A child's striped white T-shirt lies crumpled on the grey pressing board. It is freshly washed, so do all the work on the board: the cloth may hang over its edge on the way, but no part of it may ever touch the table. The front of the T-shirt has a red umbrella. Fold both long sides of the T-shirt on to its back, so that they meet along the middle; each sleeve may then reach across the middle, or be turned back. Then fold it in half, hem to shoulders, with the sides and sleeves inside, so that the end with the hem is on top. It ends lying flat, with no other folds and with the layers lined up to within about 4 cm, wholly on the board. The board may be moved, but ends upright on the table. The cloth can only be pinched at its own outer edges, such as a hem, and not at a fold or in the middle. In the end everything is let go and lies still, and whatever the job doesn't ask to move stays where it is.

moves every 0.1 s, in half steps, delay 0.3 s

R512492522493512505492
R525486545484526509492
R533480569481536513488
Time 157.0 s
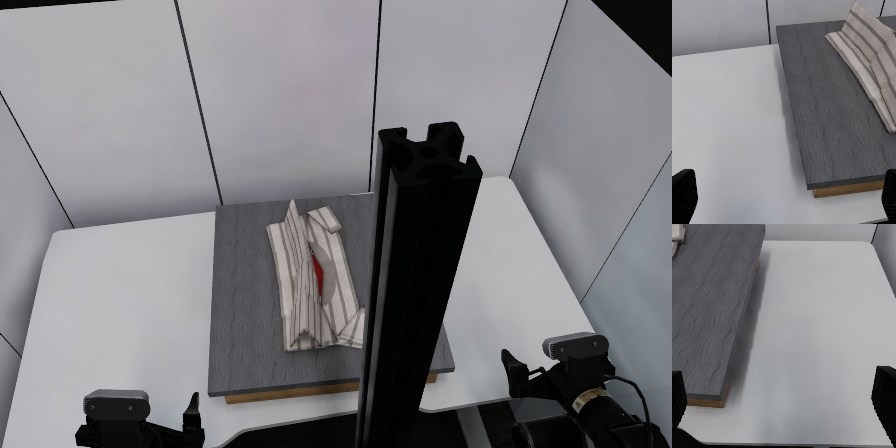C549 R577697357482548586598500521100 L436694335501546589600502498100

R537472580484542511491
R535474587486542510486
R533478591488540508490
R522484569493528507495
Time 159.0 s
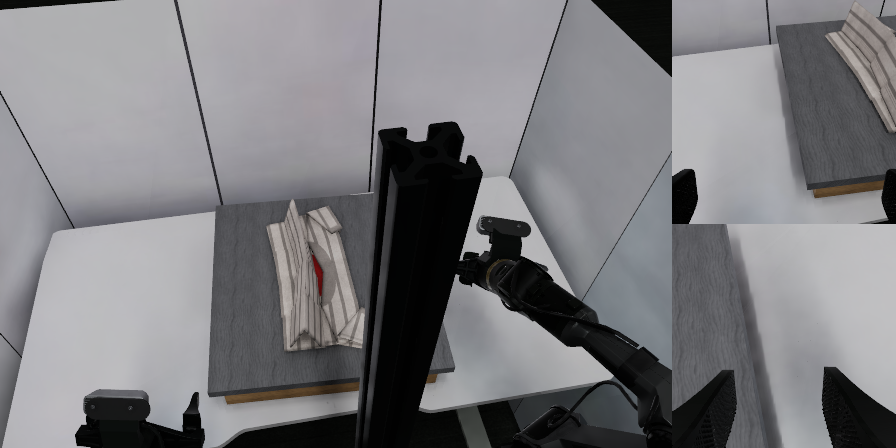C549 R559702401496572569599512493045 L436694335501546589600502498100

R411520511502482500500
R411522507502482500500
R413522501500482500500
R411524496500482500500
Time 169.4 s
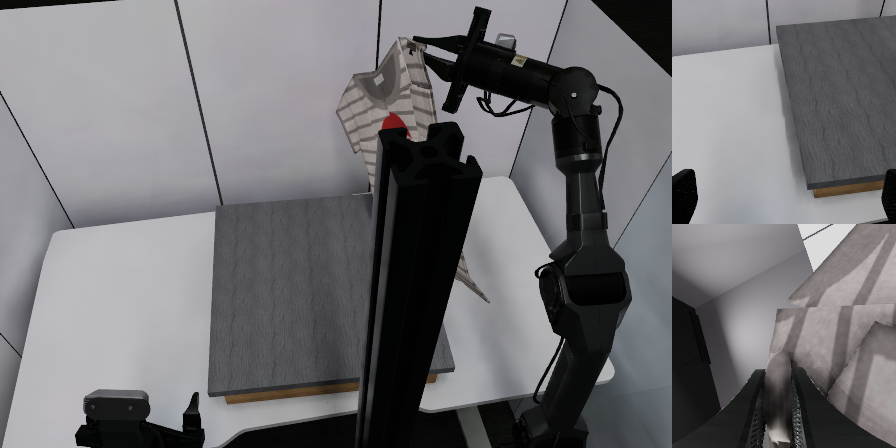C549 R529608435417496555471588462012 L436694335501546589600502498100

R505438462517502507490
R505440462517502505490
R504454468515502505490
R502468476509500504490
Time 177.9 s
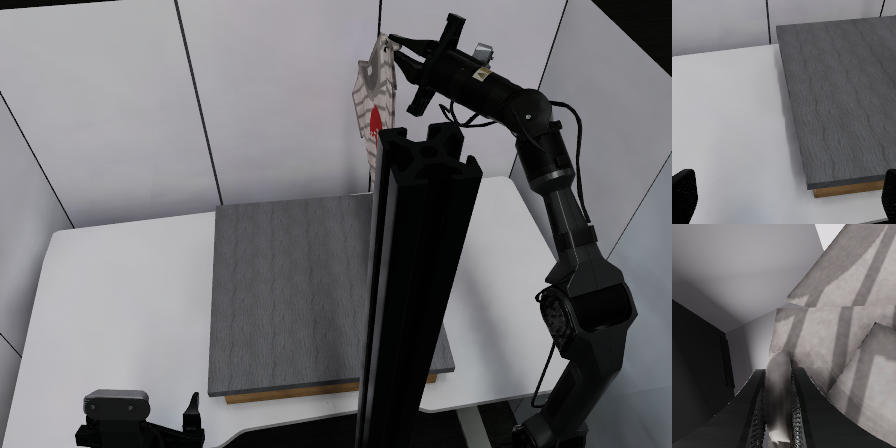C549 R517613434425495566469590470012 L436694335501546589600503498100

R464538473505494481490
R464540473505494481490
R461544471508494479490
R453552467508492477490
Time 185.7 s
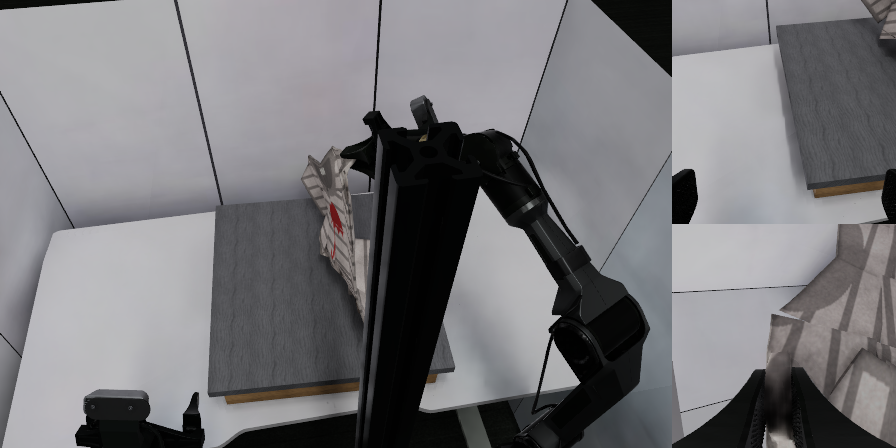C549 R503646412424544548540590481012 L436694335501546589600503498100

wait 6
R479522492501498494490
R458542484502496490490
R444560482502496488490
R457550490501498492490
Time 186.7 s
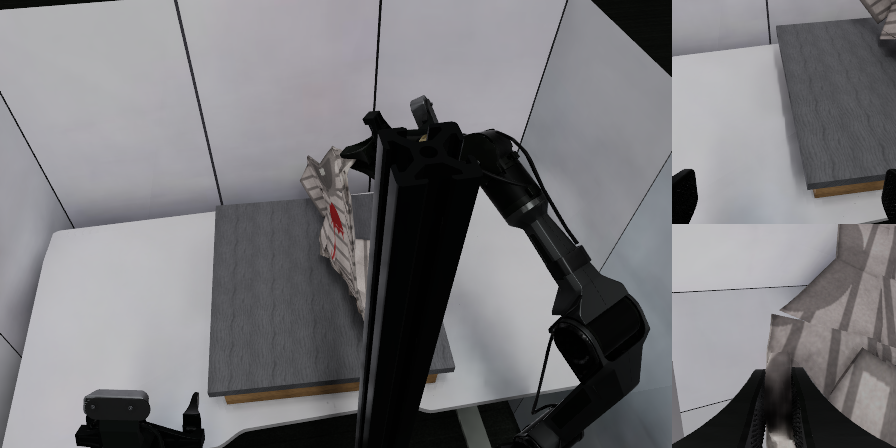C549 R503646412424544548540590481012 L436694335501546589600503498100

R454554494501500492490
R449560491504498491490
R440570485504498489490
R455556492502498490490
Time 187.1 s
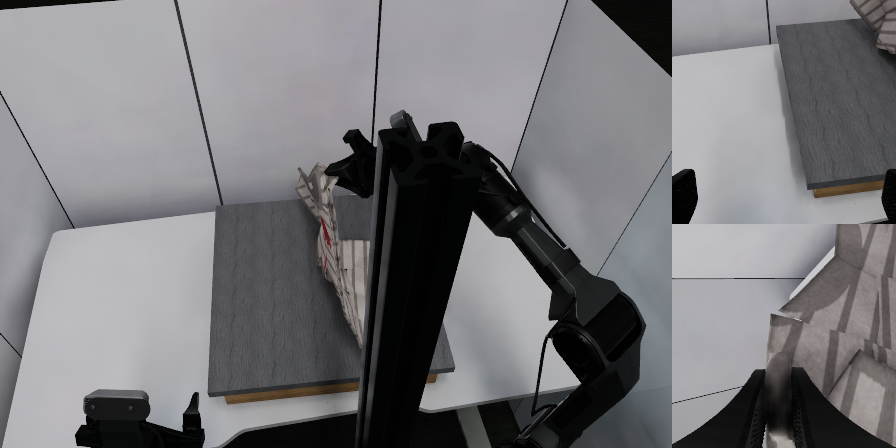C549 R496653409425548546545588483012 L436694335501546589600503498100

R455556492502498490490
R449560489504496491490
R438568483504496489490
R453556488504498491490
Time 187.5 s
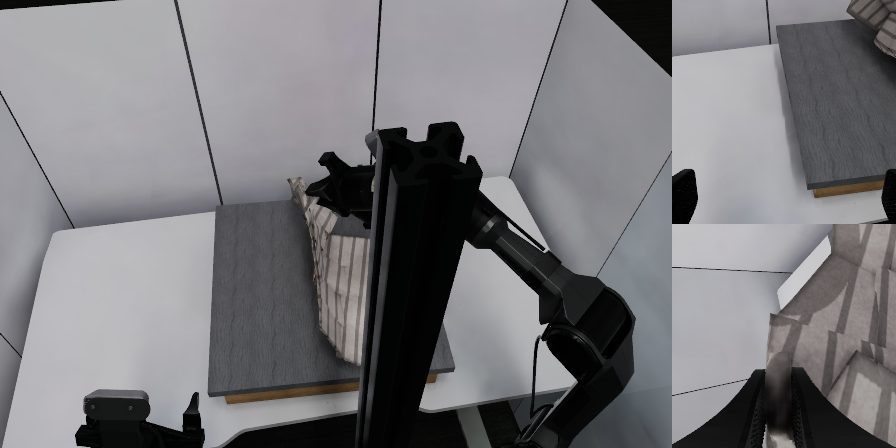C549 R489661406427551545550585486012 L436694335501546589600503498100

R453556488504496489490
R450560485506494489490
R438570481506492487490
R454556486504496489490
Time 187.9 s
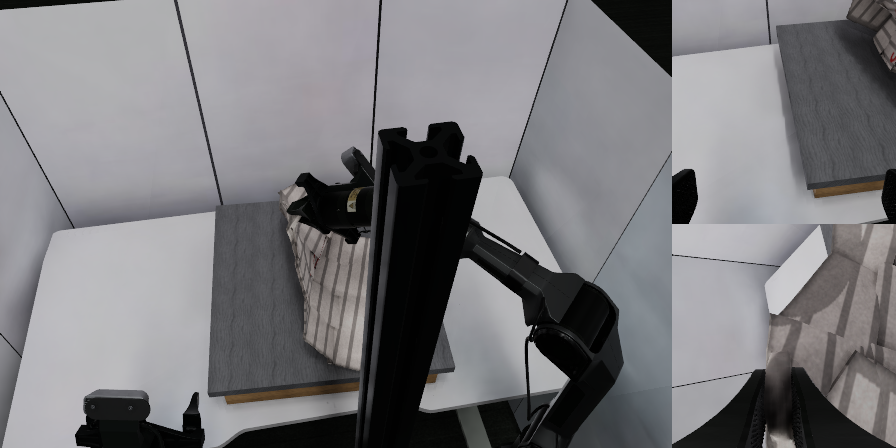C549 R481669403428554544555583489012 L436694335501546589600503498100

R456558484504496489490
R452560483506494487490
R443568478507492483490
R456554484506494487490
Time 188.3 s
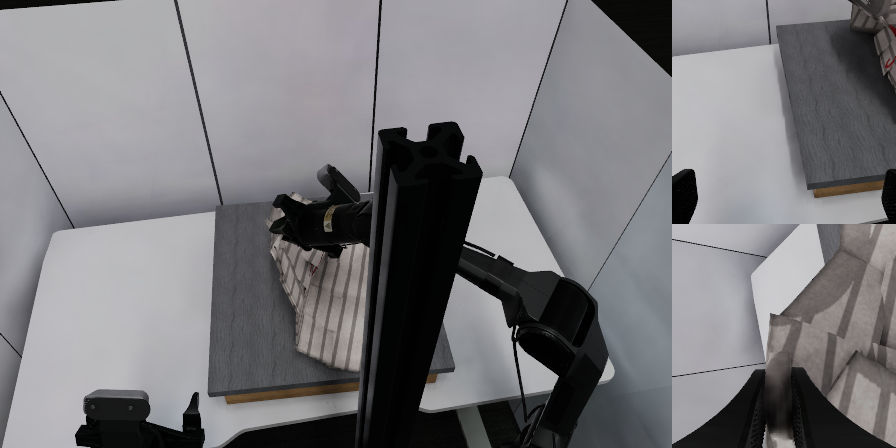C549 R473678401430558543561579492012 L436694335501546589600503498100

R458552482506494487490
R454556482508492487490
R445566476509492483490
R459550481508494489490
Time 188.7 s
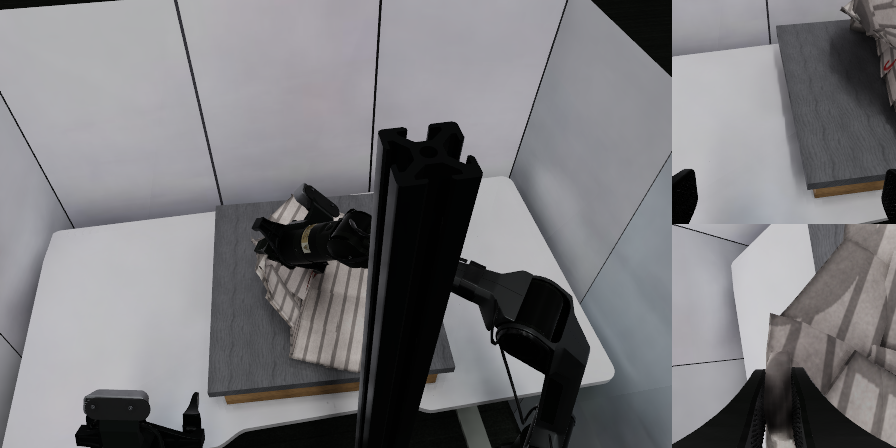C549 R466687398434562541567574496012 L436694335501546589600503498100

R463554481508494487490
R461558479509494485490
R452570475511492482490
R465556480509494485490
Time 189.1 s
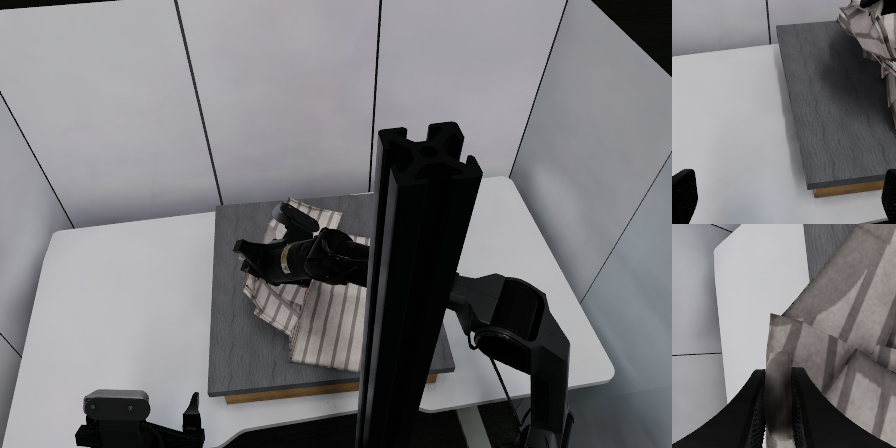C549 R460695395437566541572569501012 L436694335501546589600503498100

R469560478509494483490
R468564476510494479490
R460576473512494476490
R474562477510496479490
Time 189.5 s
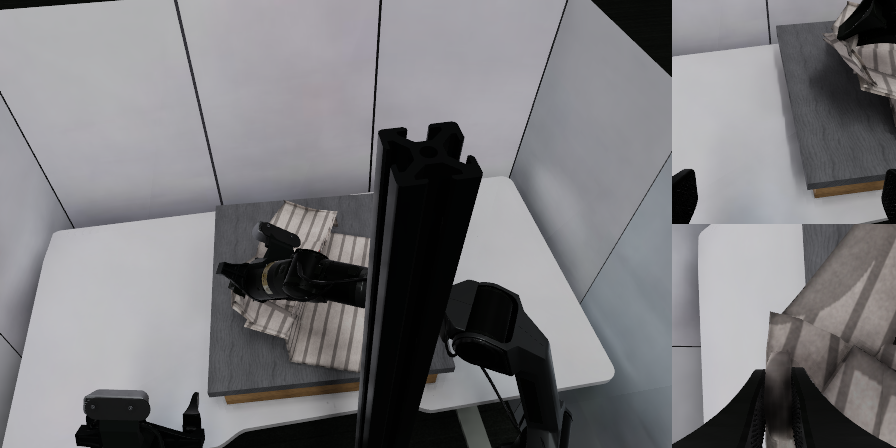C549 R454705392441569542578563507012 L436694335501546589600503498100

R476564477510496479490
R472566477512498476490
R468570474515496474490
R478560478512498478490
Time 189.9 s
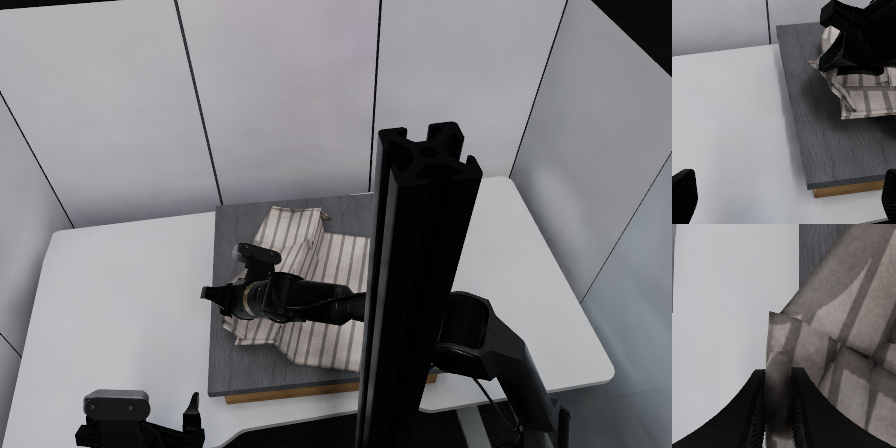C549 R448715388446572543583554513012 L436694335501546589600503498100

R483554481509498481490
R486546485509500483490
R486542485509500483490
R490540486509500483490
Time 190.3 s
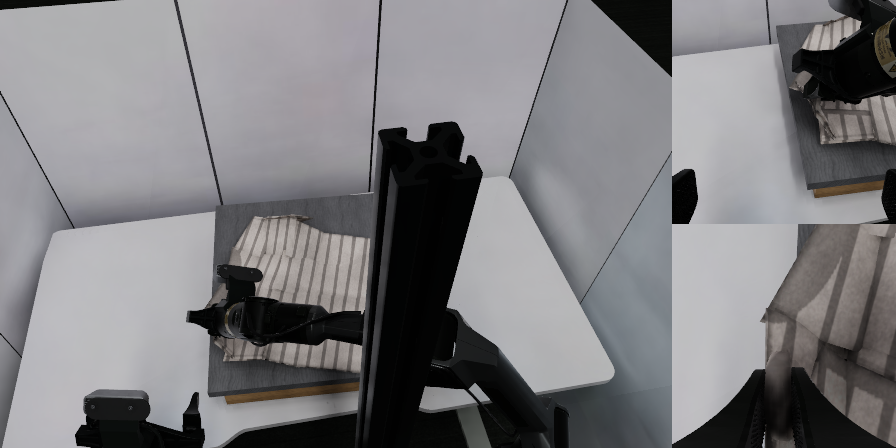C549 R443724384453575546588544518012 L436694335501546589600503498100

R494536487509500485490
R498532489506500487490
R497528491506500489490
R497526491506498489490
